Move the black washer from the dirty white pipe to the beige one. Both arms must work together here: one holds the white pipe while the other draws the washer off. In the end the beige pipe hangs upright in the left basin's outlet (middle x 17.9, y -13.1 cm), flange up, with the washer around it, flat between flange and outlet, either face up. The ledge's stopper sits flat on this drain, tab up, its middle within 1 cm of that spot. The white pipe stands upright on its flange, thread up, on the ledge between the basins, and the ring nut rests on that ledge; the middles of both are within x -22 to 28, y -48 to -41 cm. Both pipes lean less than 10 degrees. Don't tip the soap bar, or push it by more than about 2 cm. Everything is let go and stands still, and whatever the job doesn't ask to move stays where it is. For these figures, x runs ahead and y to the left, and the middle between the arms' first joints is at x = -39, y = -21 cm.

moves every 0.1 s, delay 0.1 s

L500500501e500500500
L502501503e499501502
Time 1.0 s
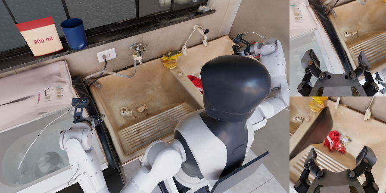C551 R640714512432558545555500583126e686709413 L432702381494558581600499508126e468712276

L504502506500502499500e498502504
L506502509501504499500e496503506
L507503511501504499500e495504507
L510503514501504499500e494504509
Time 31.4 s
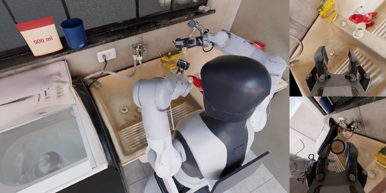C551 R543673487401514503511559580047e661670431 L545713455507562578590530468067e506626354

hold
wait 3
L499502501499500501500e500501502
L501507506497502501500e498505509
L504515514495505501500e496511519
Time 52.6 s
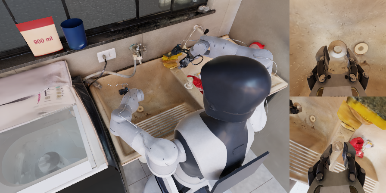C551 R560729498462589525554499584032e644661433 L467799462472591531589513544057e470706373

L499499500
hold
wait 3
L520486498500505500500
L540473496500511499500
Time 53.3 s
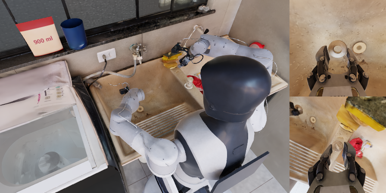C551 R560728498462589526554499584032e644661433 L468797461472591531589512543057e469704373

L550466497500514499500
L548466495500514500500
L548467495500514500500
L547468494500514499500
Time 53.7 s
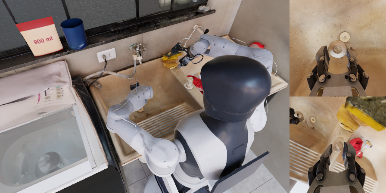C551 R560728498462589526554499584032e644661433 L488784459480591535596511527057e467696372

L547467495500514499500
L548466496500514500500
L550466497500514500500
L550466496500514499500
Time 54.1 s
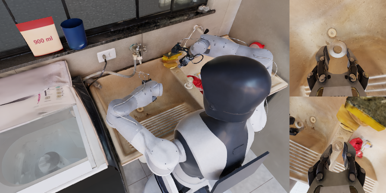C551 R560728498462589526554499584032e644661433 L507772457488592537599510508057e469687374

L549466496501514499500
L549466496501514499500
L550467495500514499500e518475509
L550466495500514499500e520475509
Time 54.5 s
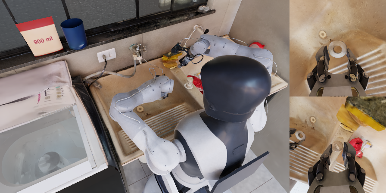C551 R560728498462589526554499584032e644661433 L527758455497592538599508489057e474679377

L548466496501514500500
L548467495500513500500
L549467495500513499500
L549466496501513499500
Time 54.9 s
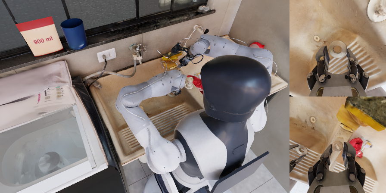C551 R560728498462589526554499584032e644661433 L546745452505593537595507470057e482671381

L548466496501513499500
L549466496500514499500
L548466496500513499500
L548467496501513499500
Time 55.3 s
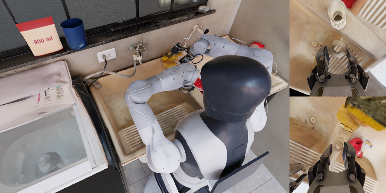C551 R560728498462589526554499584032e644661433 L566732450513593535587505452057e492665384

L542488499501509499500
L535508502500505500500
L522513501499503500500
L516520502
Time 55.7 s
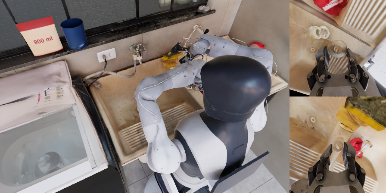C551 R560728498462589526554499584032e644661433 L582729449518593533581505442057e503664387

L515528505
L511525501
L505523501
L503526502
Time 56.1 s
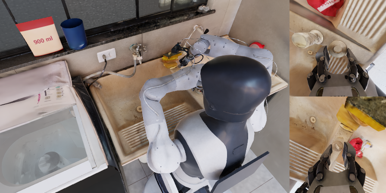C551 R560728498462589526554499584032e644661433 L588737450519592533581504441057e508669390

L501523500
L500515500
L499507501
L500504499
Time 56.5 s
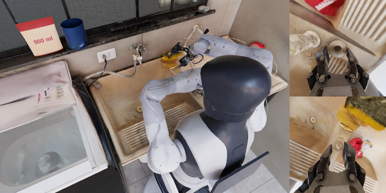C551 R560728498462589526554499584032e644661433 L588744451519592533581504441057e508672391

L500501500501500501514
L500501500501500500508
L500501500500500500513
L499500500500500500508
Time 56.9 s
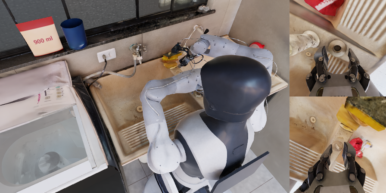C551 R560728498462589526554499584032e644661433 L588744451519592533581505442068e508672391

L497486496500500500506
L495471492
L486462490502499499500
L477461488502498499500
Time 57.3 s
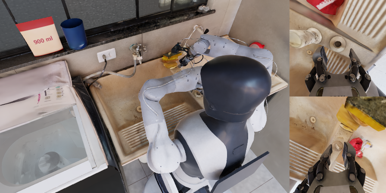C551 R560728498462589526554499584032e644661433 L586738448519592533581505442074e505669389

L466464486502497499500
L462465486503497498500
L459467484503497498500
L459467484504497498500
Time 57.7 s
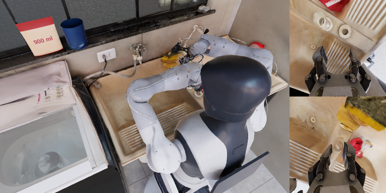C551 R560728498462589526554499584032e644661433 L572724443519591537584505446074e491661382

L459467484504497498500e460493471
L459467484503497498500
L460466485503496497500
L460466485504496497500
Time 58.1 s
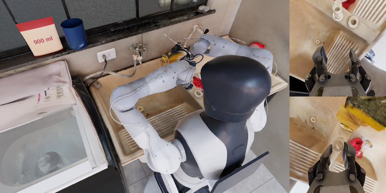C551 R560728498462589525554499584032e644661433 L554711437519589542587505450074e475658369

L459466485504497498500
L459467485503497498500
L459467485503496498500
L459467485504496498500e482493456
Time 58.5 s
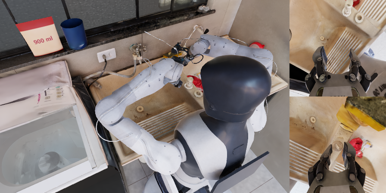C551 R560728498462589525554499584032e644661433 L537698431519587546589504455074e463657355

L477479491503498499500e491492471
L492492499
hold
hold
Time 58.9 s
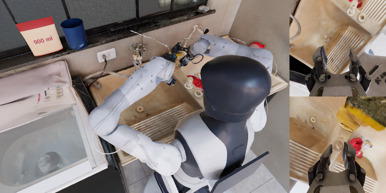C551 R560728498462589526554499584032e644660433 L529691428519585549591504458074e459655345

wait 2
R486487491501505500500
R472475482501509501500
R461467476502508502500
R464468477502510501500
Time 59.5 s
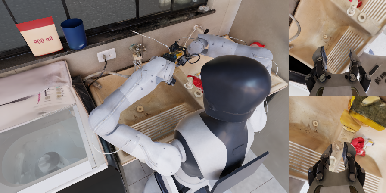C551 R553722494464588529562499578032e641657432 L529691428519585549590504458074e460655345

R478481486502505500500
R491493494
R500500500
hold
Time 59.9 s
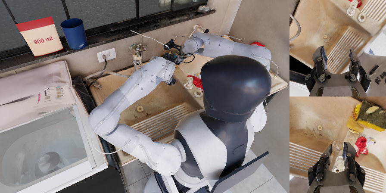C551 R546716490465588533567498574032e635653430 L529691428519585549590504457074e460655345

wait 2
R497504502e497501502
R490515507500502499500e486505506
R480534512499503498500e471511512
R469552514499502497500e458520516
R462568514499502496500e448530518
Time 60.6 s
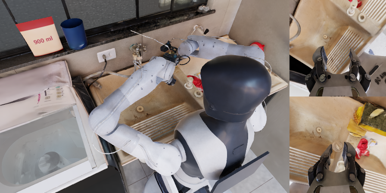C551 R540724494467588535569497572032e627657433 L529691428519585549590504457074e460655345

R455581508499502496500e441540517
R450591499499501497500e438549512
R447597486e438557505
R446597474500499499500e441562496
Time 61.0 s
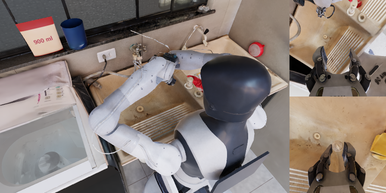C551 R520756496471589536570495571032e604673438 L529691428519585549590504457074e460655345

R447593461500498500500e446563488
R450585451499497501500e453561481
R456573448498497502500e462555477
R464558451498498503500e471546476
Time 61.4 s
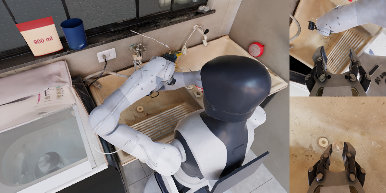C551 R499791481469588535568495573032e584696433 L529691428519585549590504457074e460655345

R473541460499499502500e479533479
R485524475e488520486
R493510489e496508494
R498502499
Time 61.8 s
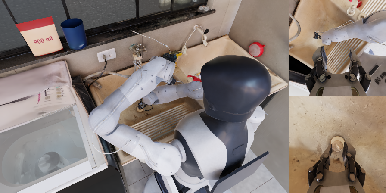C551 R490805468466588534567497574032e576708426 L529691428519585549590504457074e460655345

hold
R499500498
R499500497
R499500498
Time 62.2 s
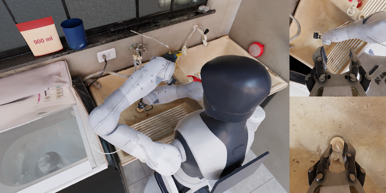C551 R490805468466588534568497574032e576709426 L529691428519585549590504457074e460655345

hold
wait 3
R500510499
R500520499
R501519499
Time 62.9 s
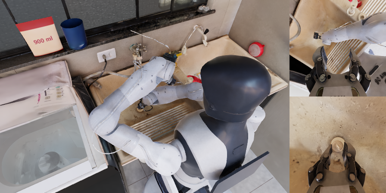C551 R489807468466588534567498574032e575711425 L529691428519585549590504457074e460655345

R502512500
R501505501
R501503501
R500500501500500501514
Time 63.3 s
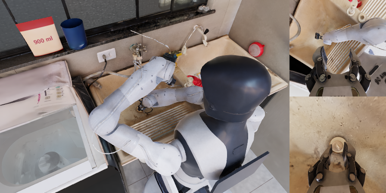C551 R489812467466588534568498574032e575715423 L529691428519585549590504457074e460655345

R501500501500500501507
R501500501500500500512
R501499501500500500507
R504487497500500500505
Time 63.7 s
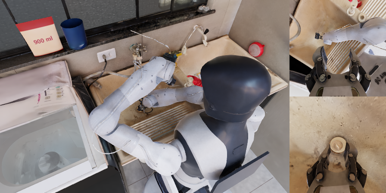C551 R489812467465588534567498574045e576714424 L529691428519585549590504457074e460655345

R507475494e516475522
R509465494e520470524
R509465490
R513460493
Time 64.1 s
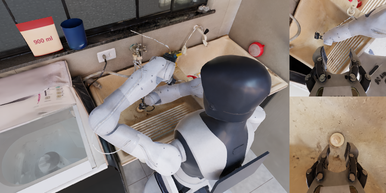C551 R493802465466588534568498573047e581705431 L529691428519585549590504457074e460655345

R519456497
R522453502
R524453502
R515471501
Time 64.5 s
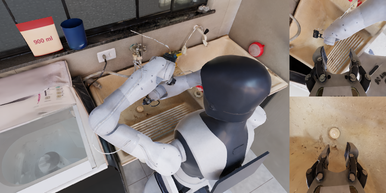C551 R501786464466588533568498574047e590691437 L529691428519585549590504457074e460655345

R504489500
R500500497
hold
hold
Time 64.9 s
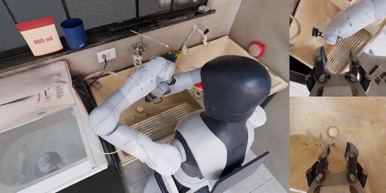C551 R503780465465588534568498574047e594686438 L529691428519585549590504457074e460655345

hold
hold
hold
hold
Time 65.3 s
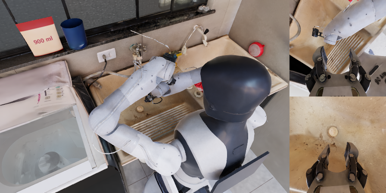C551 R503781465466588534567498574047e594686438 L529691428519585549590504457074e460655345

hold
hold
hold
hold
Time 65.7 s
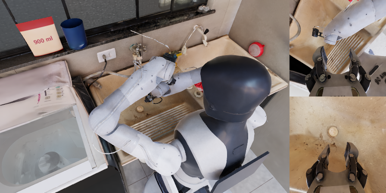C551 R503781465466588534567498574047e594686438 L529691428519585549590504457074e460655345

hold
hold
